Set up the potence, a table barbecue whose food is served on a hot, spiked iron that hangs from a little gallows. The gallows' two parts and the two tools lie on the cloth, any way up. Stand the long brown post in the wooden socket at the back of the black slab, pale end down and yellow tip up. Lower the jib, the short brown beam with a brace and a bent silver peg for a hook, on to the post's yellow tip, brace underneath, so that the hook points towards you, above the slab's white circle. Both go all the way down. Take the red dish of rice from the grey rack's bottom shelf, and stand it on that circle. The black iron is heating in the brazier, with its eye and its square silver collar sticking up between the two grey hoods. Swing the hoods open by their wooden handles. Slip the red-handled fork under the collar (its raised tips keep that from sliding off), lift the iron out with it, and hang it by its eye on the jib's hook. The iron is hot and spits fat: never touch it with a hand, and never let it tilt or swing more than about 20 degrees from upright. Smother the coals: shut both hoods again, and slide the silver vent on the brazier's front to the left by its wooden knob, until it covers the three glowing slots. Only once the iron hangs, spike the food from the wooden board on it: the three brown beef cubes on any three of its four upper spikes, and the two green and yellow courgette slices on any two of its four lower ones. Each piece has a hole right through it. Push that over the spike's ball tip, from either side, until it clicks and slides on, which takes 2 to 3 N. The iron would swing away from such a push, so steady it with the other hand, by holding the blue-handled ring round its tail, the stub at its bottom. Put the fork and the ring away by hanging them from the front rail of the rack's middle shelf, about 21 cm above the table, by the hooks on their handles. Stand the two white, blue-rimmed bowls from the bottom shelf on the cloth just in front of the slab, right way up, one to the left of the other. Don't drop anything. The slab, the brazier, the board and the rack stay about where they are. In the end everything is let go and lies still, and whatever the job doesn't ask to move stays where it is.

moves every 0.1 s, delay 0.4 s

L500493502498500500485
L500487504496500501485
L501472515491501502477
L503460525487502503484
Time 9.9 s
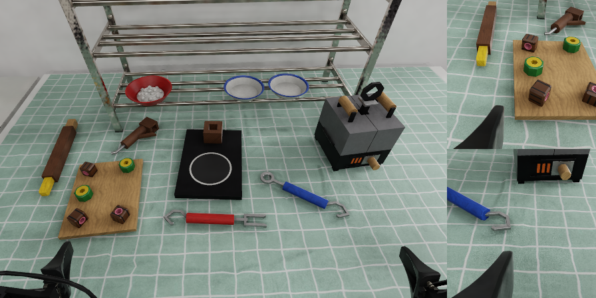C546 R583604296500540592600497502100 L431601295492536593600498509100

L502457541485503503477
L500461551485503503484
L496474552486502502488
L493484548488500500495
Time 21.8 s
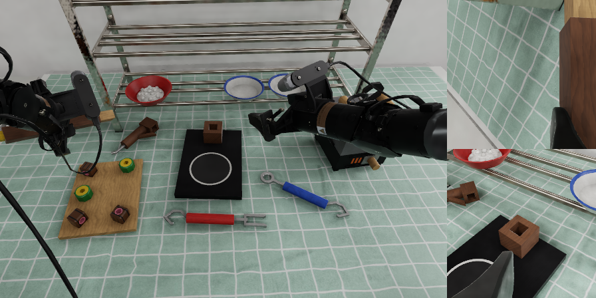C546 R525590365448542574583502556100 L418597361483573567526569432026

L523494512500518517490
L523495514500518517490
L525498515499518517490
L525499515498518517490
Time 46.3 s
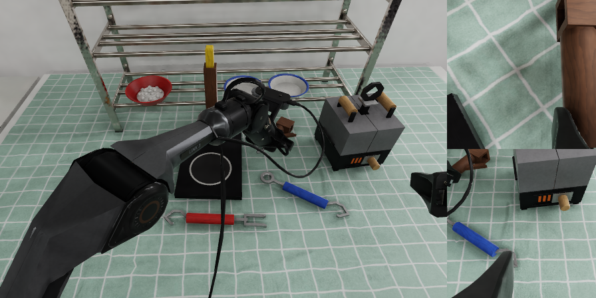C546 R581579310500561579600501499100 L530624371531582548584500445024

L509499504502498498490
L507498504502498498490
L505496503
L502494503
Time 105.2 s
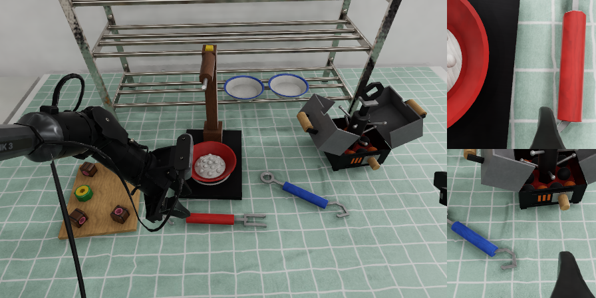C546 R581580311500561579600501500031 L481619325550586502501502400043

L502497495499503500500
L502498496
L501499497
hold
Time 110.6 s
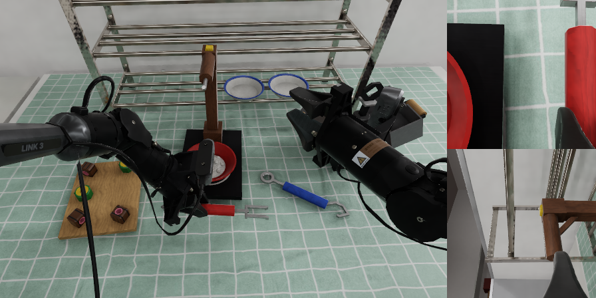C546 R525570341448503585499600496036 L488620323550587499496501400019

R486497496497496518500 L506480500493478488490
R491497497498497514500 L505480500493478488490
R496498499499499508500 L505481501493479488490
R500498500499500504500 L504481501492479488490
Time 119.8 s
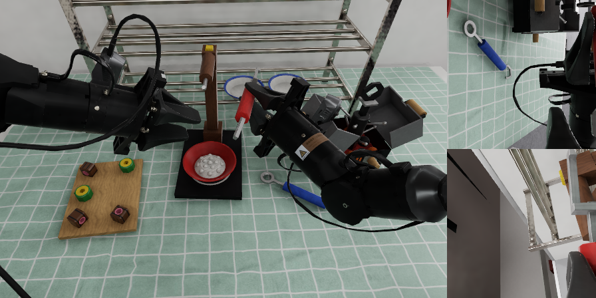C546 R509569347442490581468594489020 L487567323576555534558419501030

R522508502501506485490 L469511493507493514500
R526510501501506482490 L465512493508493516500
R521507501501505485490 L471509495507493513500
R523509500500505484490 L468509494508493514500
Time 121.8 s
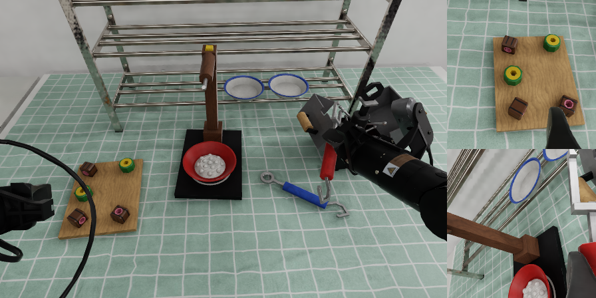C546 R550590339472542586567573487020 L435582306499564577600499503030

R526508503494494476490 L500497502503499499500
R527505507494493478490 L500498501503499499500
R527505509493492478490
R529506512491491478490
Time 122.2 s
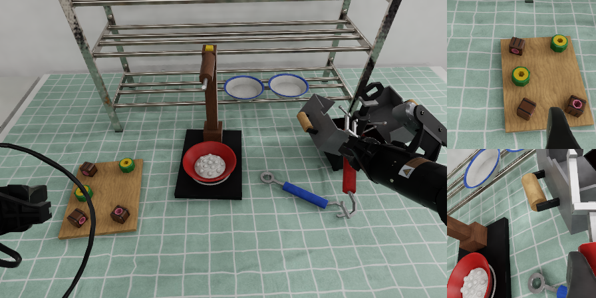C546 R559596337480555581585552486020 L434582306497563577600501503030

R529507514490490479490
R520505510493493487490
R517504509493492489490
R517503508494492490490
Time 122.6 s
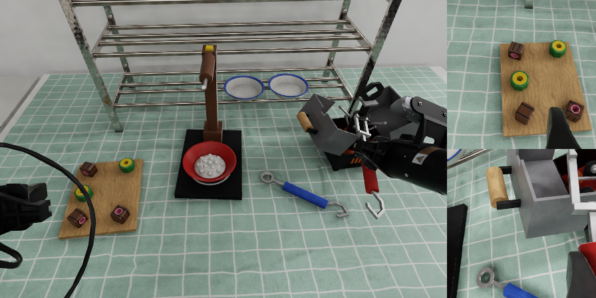C546 R568597340489564576595528491020 L434581307497561579600499504030

R517502509494492490490
R511502506496495494490
R509501505496495495490
R509501505496495496490
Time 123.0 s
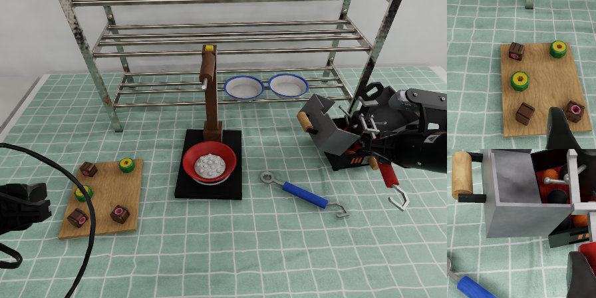C546 R575597343492571570599513498020 L434581307497561579600500504030

R510501505496495496490
R509501505497495496490
R508501504497496497490
R508500504497496497490
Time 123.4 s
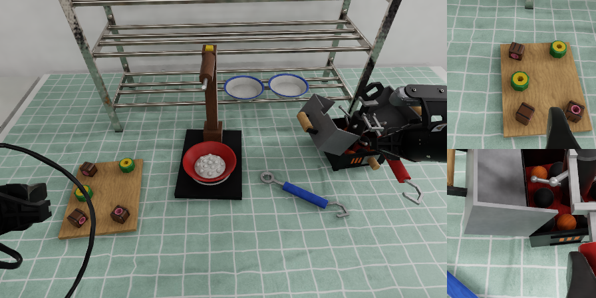C546 R579598345493574567600506505020 L434581307497561579600500504030

R508500504497496497490
R505500503498497499490
R503501502
hold
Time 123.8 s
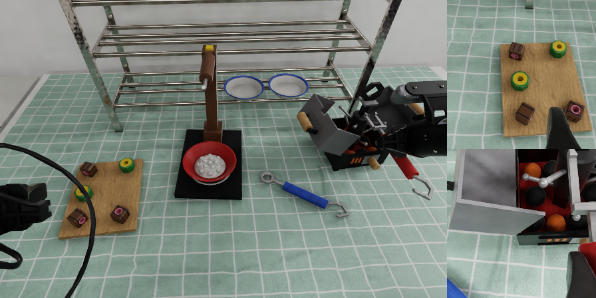C546 R582598347493576565600501510020 L434581307497561579600500504030

hold
hold
hold
hold
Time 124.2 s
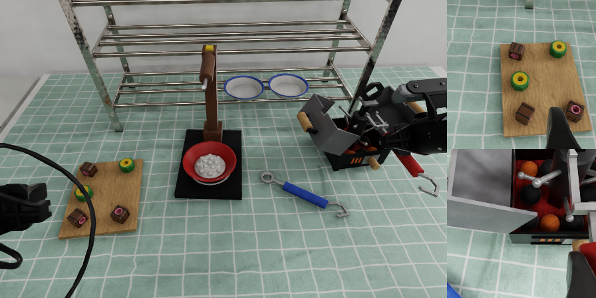C546 R583598347492576564599500513020 L434581307497561579600500504030

hold
hold
hold
hold
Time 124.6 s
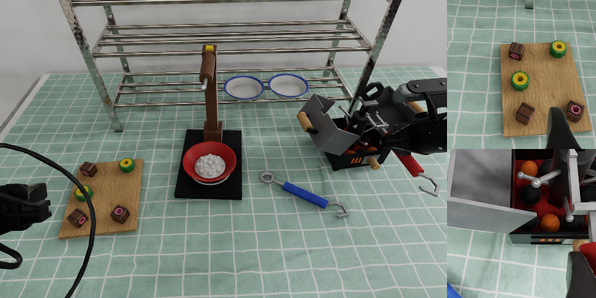C546 R583598347492577564599501512020 L434581307497561579600500504030

R498499501
R497499503501499499490
R497499509
R497499514
R496498519
R495498521
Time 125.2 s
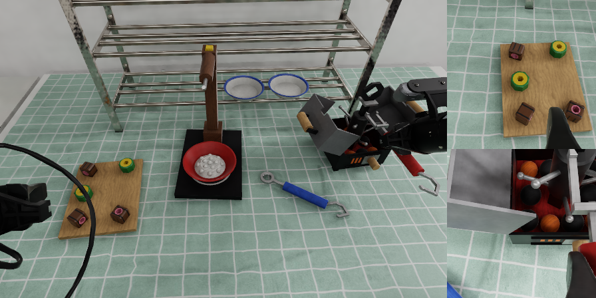C546 R583598348491577564599501512020 L434581307497561579600500504031

R495499520
R496499518
R497499513
R497499510
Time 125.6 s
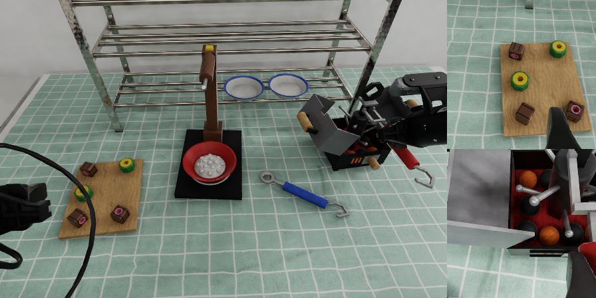C546 R582597353491577564599501513020 L434581307497561579600500504031

R497498506
R497497503
R498495501
R498492500
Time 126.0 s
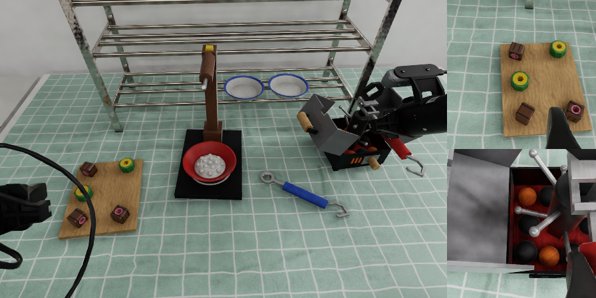C546 R582598358492576564599500513020 L434581307497561579600500504031

R498488500
R498485500
R499477500
R499470499
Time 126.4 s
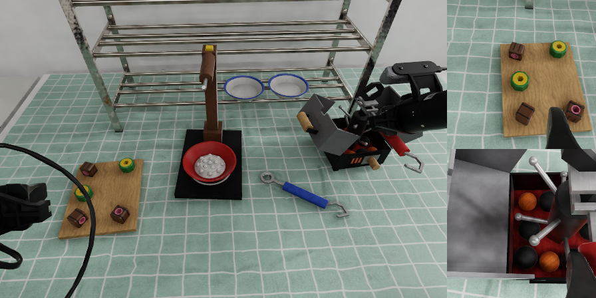C546 R582597359492577564599501513020 L434581307497561579600500504031

R499461498
R499454499503501500490
R499451499504501500490
R500452499504501500490
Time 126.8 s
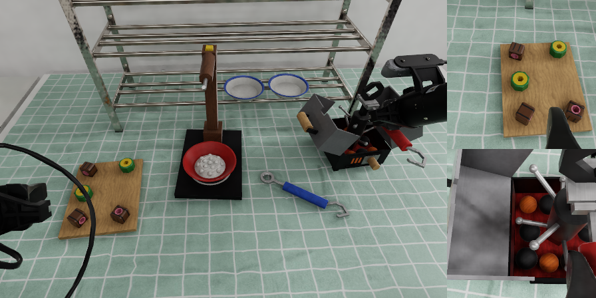C546 R581593359491578562599501513020 L434581307497561579600500504031

R500461499504500499490
R500468499503501499490
R501478499503501499490
R501484499503501499490
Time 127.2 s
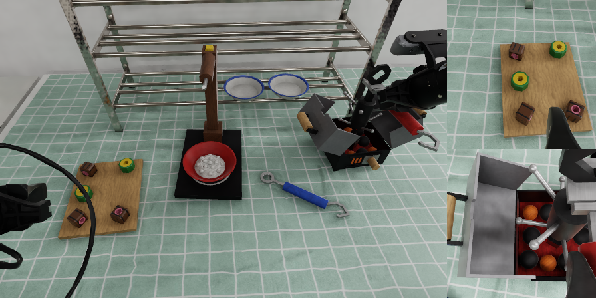C546 R581581359491578562599501513020 L434581307497561579600500504031

R500488500504500499490
R500488500504501500490
R500488501504501500490
R500488501504501499490
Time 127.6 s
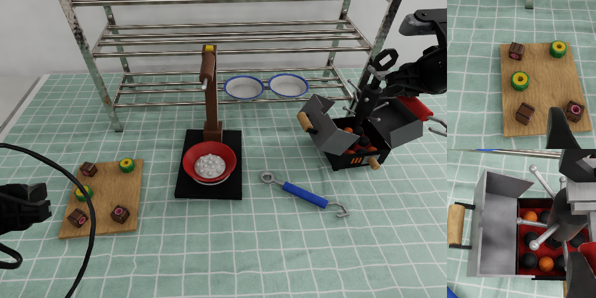C546 R581576359491579561599501513020 L434581307497561579600500504031

R500489501504500499490
R500492501503500499490
R500495502
R500498502
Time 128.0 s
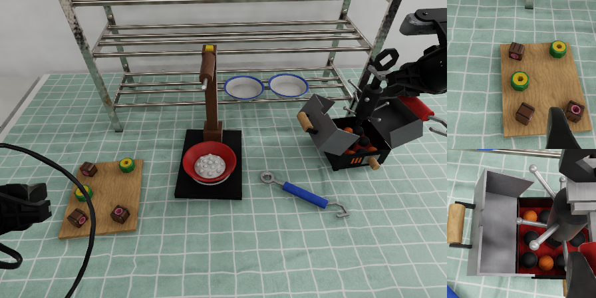C546 R581575359491578562599501513020 L434581307497561579600500504031

hold
hold
hold
hold
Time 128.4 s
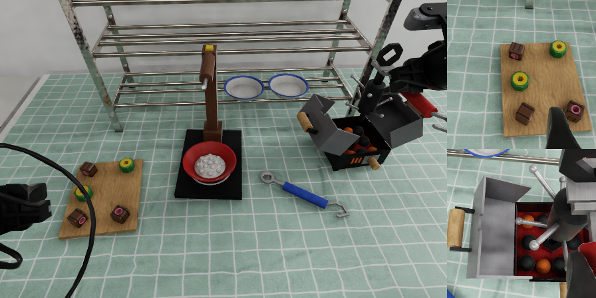C546 R582573359492577563599500512020 L434581307497561579600500504031

R497496498
R494491496500499500490
R488480490
R483473485499498501490
R476470480
R471472479498498501490
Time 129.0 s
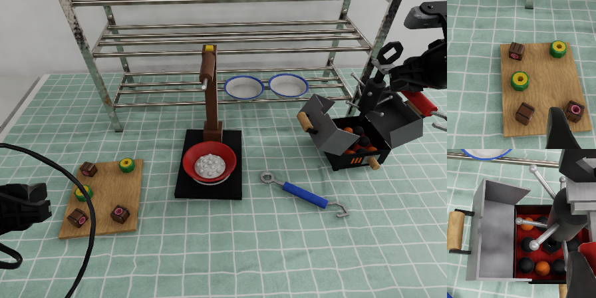C546 R581572359492576564599500512020 L434581307497561579600500504031

R466479479
R464485479498499500490
R474493485
R474498486498500500490
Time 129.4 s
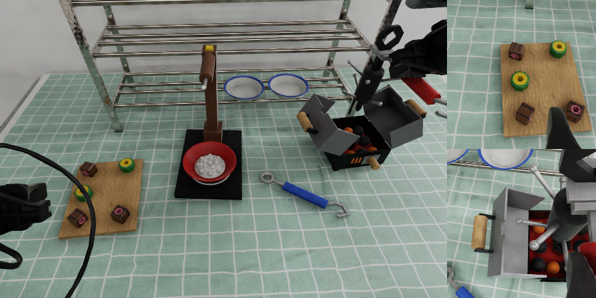C546 R574562355490575565599500515020 L434581307497561579600500504031

R470501485
R476502488
R473506487498500500490
R470510486
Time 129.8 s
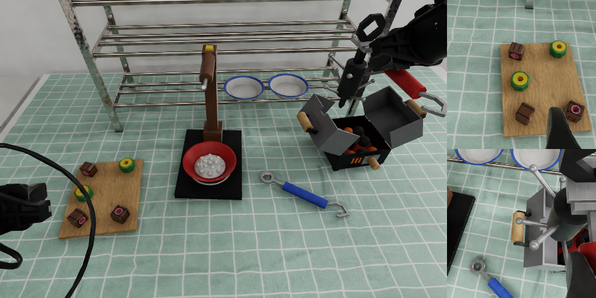C546 R563557350489575565599500517020 L434581307497561579600500504031

R477510488
R475513487498500499490
R472516487
R478515490498500499490
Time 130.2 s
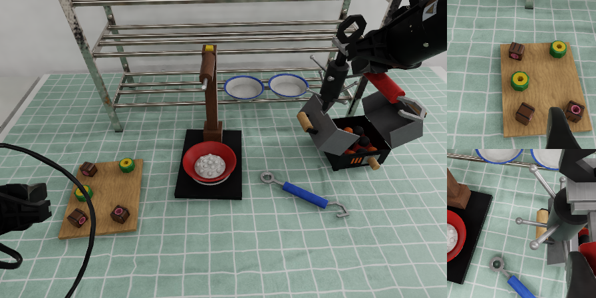C546 R552557346488575565598501518020 L434581307497561579600500504031

R475516490
R472519490499499499490
R478519493
R474522493
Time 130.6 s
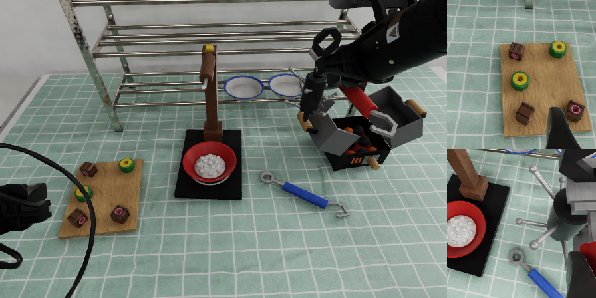C546 R542560341487576564598501519020 L434581307497561579600500504031

R471525492
R477522494
R474523493499500498490
R471524493499499498490
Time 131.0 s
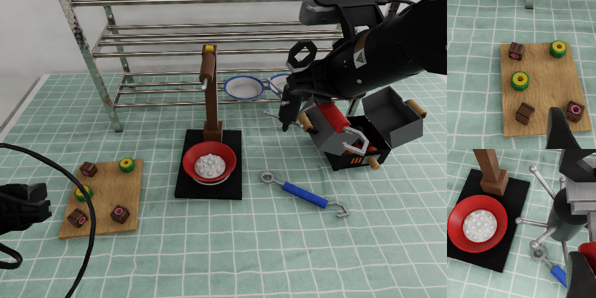C546 R534563338485575564598502520020 L434581307497561579600500504031

R478522495
R473522495499499497490
R470522495499499497490
R476518497
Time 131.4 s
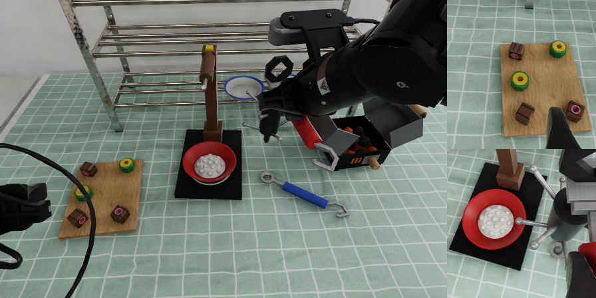C546 R524568335485575564598502521020 L434581307497561579600500504031

R473515497
R472512498
R475511500
R479511500499500497490
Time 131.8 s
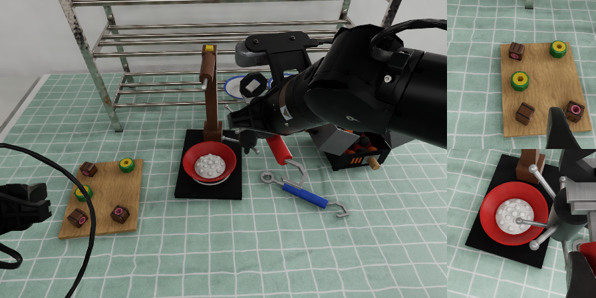C546 R514574333484576563597501523020 L434581307497561579600500504031

R484510501499501497490
R488508501499501496490
R491508501499501496490
R493508501499501496490
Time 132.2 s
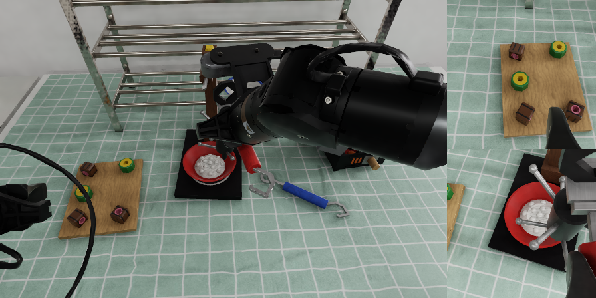C546 R504576332482575563597503524020 L434581307497561579600500504031

R496508501500501496490
R497507501500501496490
R497507501500501496490
R496506502499502496490
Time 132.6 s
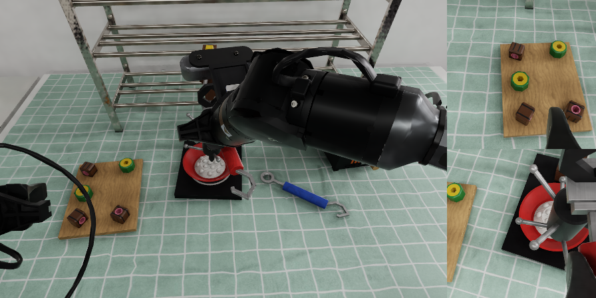C546 R499577332482576563597503525020 L434581307497561579600500504031

R498506502499502496490
R501507501499502496490
R504507500499501496490
R504507500499501496490
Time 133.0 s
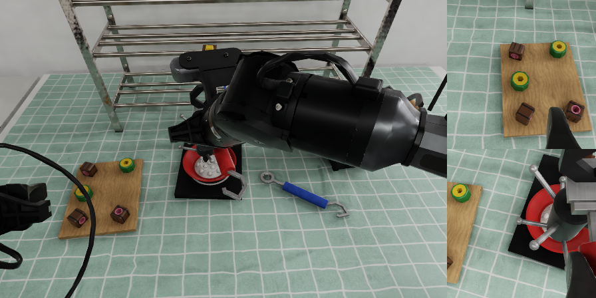C546 R496577332481575563597503525020 L434581307497561579600500504031

R505507501499501496490
R505507501499502497490
R504506501500501497490
R503504501
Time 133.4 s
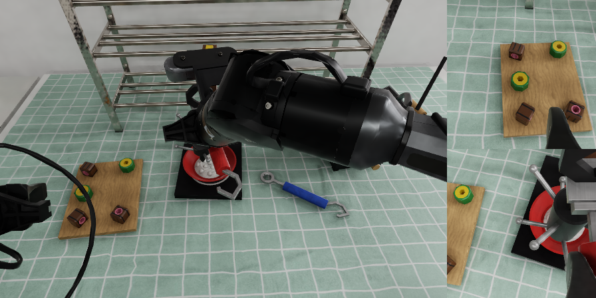C546 R495577333482576563597503525020 L434581307497561579600500504031

R502503500
R501503500
R501502500
hold
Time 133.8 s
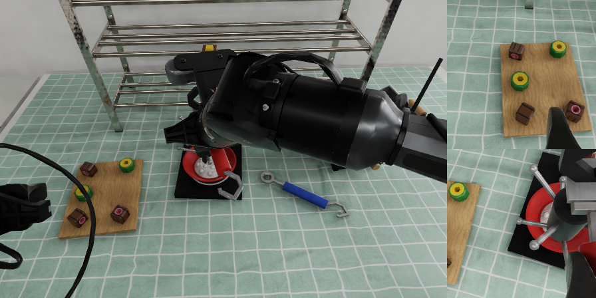C546 R496578333484576563597501524020 L434581307497561579600500504031

hold
hold
hold
hold
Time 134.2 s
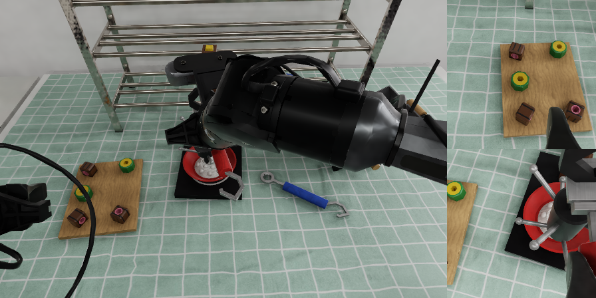C546 R496578333485576563597500524020 L434581307497561579600500504031

R500500502
R501500504
R501500507499501501490
R500500510
R500499514
R500497516
R499496517
R499496517
R499496515
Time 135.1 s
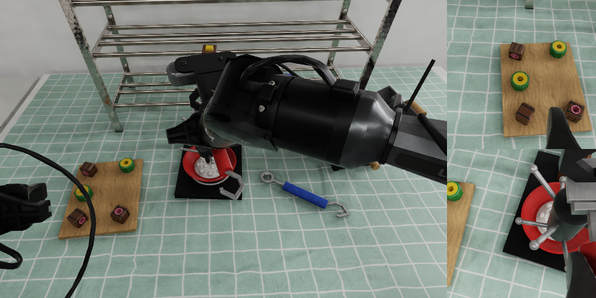C546 R497579335486577562597499523020 L434581307497561579600500504031

R498496514
R498496511
R498497508
R498500505
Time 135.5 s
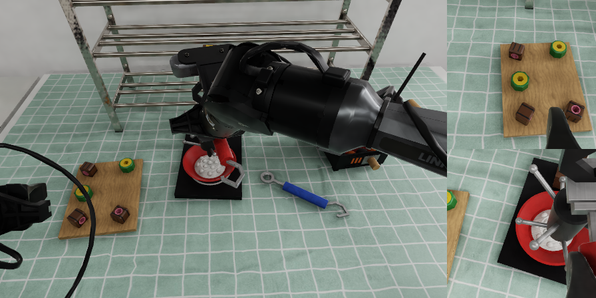C546 R497579340486577562597499523020 L434581307497561579600500504031

R497503504
R497505504
R497509503
R498510503
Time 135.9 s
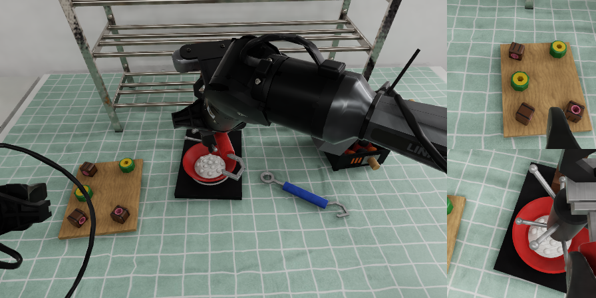C546 R498580342487577562597499523020 L434581307497561579600500504031

R498510504
R499509504
R500510503
R501511503
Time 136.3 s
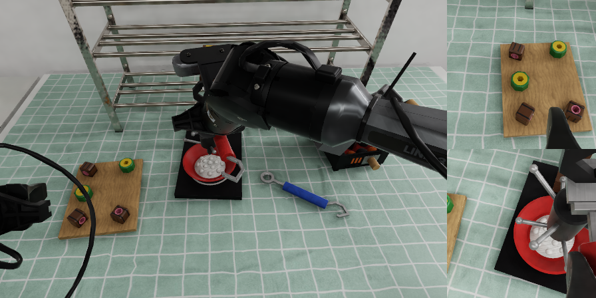C546 R497582342485577562597500524020 L434581307497561579600500504031

R501512503
R501511503
R501510503
R501508502
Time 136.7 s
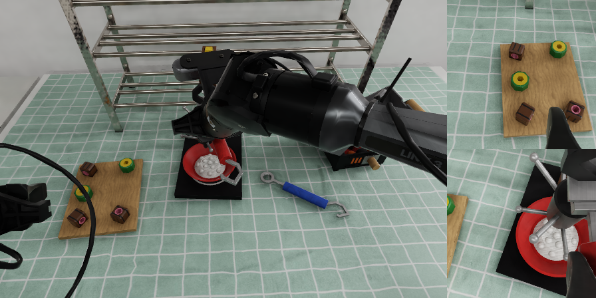C546 R497584343484576563597500524020 L434581307497561579600500504031

R501507502
R501506502
R501506502
R501506502
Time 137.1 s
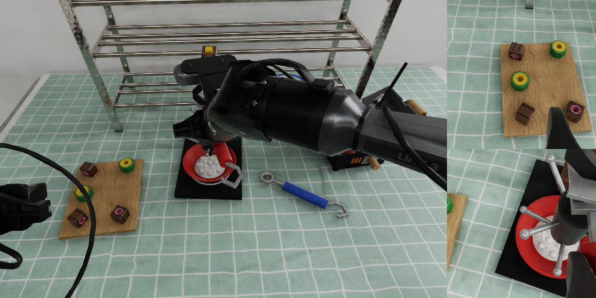C546 R497585343484576563597501524020 L434581307497561579600500504031

R501505501
R501503501
hold
hold
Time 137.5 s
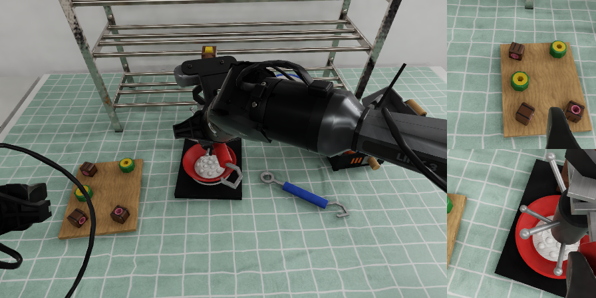C546 R497586343484576563597501524020 L434581307497561579600500504031

hold
hold
hold
R499500496
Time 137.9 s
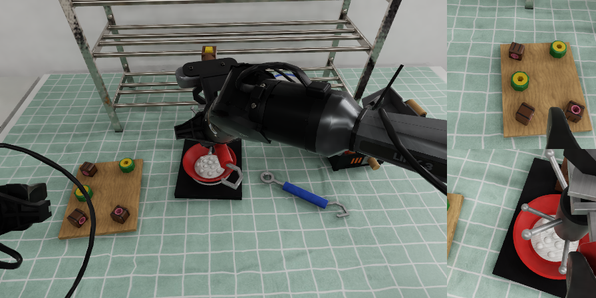C546 R497587343484577562597501523020 L434581307497561579600500504031

R499499494
R501499488
R503497484
R505494478
R505492475
R507493472
R508494471
R508495476500501502490
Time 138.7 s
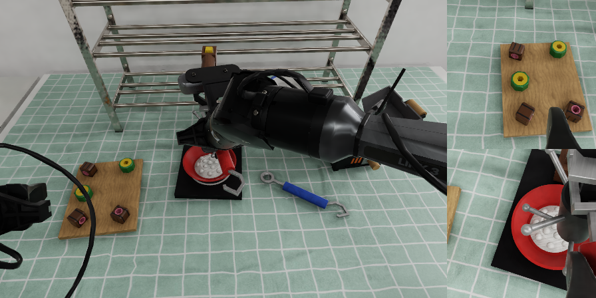C546 R498588340485578561597501522020 L434581307497561579600500504031

R507496483498503503490
R506497491497505504490
R507498496495507505490
R507499497494508506490
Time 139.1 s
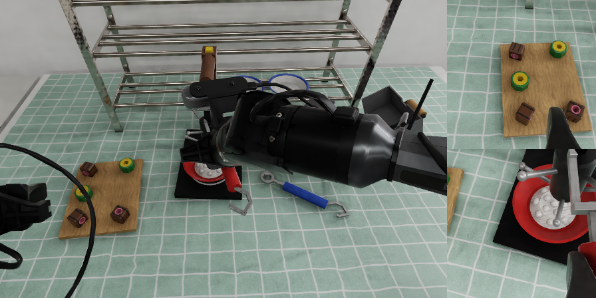C546 R501588331485578561597501522020 L434581307497561579600500504031

R508500498494508506490
R508499499494508506490
R507499499494508506490
R507501499494508507490
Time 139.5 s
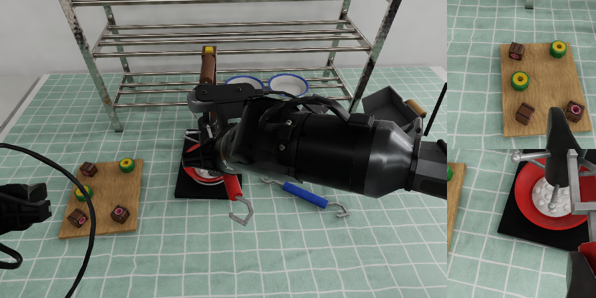C546 R501589329484580558598507517020 L434581307497561579600500504031

R507501498494508507490
R506500499494508507490
R504498499495508507490
R504497499495508507490
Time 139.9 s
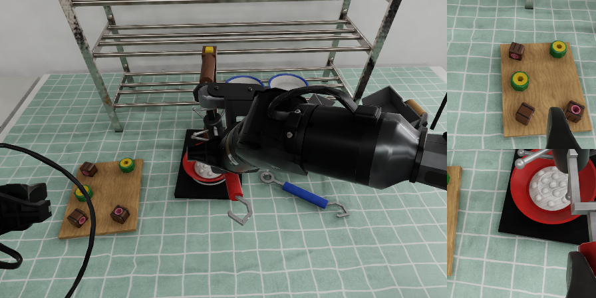C546 R503590329484582554599514508020 L434581307497561579600500504031

R504497499495508507490
R504496499495507507490
R503496499495507507490
R503496499495507507490
